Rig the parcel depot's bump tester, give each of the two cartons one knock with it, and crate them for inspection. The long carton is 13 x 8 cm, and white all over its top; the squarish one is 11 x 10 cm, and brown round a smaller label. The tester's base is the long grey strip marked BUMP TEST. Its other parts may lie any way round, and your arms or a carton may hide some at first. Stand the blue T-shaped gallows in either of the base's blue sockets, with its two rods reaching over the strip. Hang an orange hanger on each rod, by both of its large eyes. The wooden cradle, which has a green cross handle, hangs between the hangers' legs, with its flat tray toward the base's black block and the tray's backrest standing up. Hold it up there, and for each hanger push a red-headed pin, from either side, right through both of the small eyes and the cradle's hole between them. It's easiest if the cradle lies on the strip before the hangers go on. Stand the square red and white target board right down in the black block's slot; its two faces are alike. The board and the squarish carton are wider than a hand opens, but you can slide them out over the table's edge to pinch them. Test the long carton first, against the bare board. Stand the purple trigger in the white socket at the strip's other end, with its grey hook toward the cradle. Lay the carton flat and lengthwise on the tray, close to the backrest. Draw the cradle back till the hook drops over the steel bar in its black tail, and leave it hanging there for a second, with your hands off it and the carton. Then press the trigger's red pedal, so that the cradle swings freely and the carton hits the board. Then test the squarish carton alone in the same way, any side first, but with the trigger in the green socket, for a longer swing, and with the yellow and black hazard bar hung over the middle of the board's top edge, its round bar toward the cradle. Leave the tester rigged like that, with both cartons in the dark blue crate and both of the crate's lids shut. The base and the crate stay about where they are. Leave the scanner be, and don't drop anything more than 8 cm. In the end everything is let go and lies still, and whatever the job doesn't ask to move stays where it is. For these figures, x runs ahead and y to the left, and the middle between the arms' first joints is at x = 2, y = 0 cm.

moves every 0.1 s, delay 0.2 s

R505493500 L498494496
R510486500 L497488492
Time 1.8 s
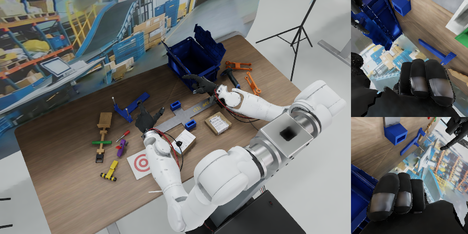C558 R519754451409501458541494409093e637732393 L473757421544520587410507544094e511732291

R520483499501498499500 L496484484500502501500
R527484497502497498500 L498483479500504502500
R541487495505494497489 L501486469499508504489
R551491490507490495489 L505489462498513505489
R560493490508489493489 L506491450497517506488
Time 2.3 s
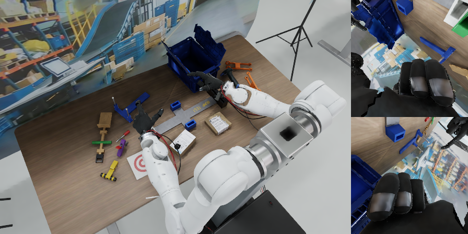C558 R528748450411503455545495411090e647729393 L472750414548520585413506548091e509729284

R564492489508488493493 L508489442497519508492
R566492488508487493495 L508490439496520509493
R565493488508487492500 L509490440496521508500
R562494489508488492500 L507492446496518508500
R559494489508489493500 L506493452497516507500
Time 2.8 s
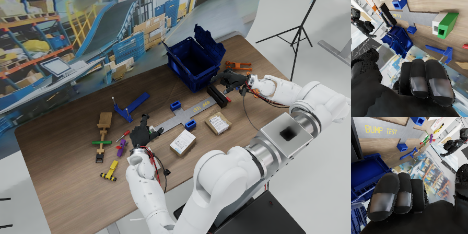C558 R560743444424520438564501423073e671711396 L477743388571529564433498574071e500713264

R549495491506491494500 L506494462497513505500
R540497492504493495500 L503497470497510504500
R526499495503495497500 L502498480498507502500
R517500497502497498500 L500499487499503502500
R508499499 L500500493
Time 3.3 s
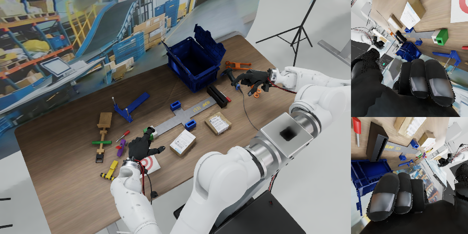C558 R585740439438534429576503435072e684691397 L480739368581539544454496589071e495698255

R503500501 L501501498
hold
hold
hold
hold
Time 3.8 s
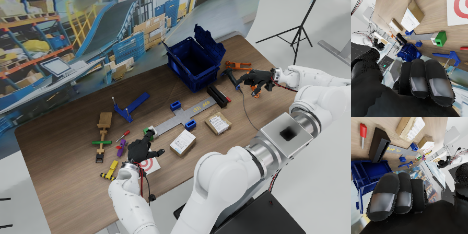C558 R588739439440536428577503437072e685689396 L480739365581540542456496590071e495697254

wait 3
L494501502499499501495
L488502505497497502495
L473506511494492506485
L462509515493488509487
L451512519491485511483
L444514521489482511487
L441515520489481511493
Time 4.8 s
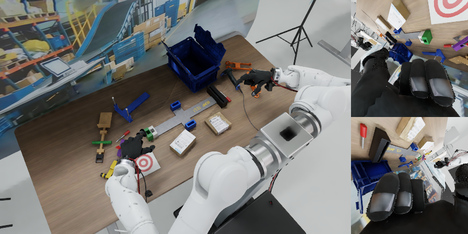C558 R588739439440536428577503437072e685689396 L468743370570552548444499583047e493697256

L441518518490480510500
L440520514490478508500
L441521512490477507500
L443524509490476506500
L446526508491476504500
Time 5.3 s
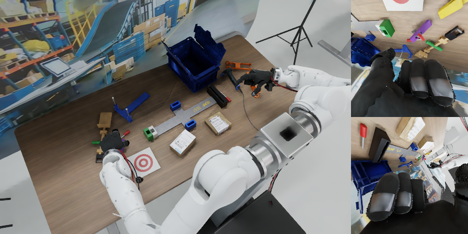C558 R588739439440536428577503437072e685689396 L437754378538573556416501555035e487702266

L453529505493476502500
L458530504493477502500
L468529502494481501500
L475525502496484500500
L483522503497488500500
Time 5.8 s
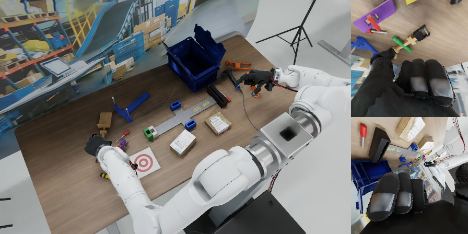C558 R588739439440536428577503437072e685689396 L413768379510584554402500518035e485712280

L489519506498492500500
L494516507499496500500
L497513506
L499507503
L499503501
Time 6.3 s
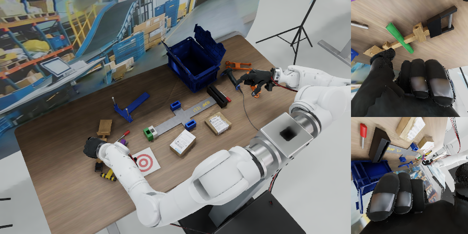C558 R588739439440536428577503437072e685689396 L405779382500586550400500499035e486718294

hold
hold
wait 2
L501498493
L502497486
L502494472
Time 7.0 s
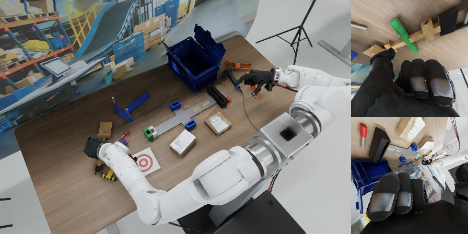C558 R588739439440536428577503437072e685689396 L405780382500586550400501499035e486718294

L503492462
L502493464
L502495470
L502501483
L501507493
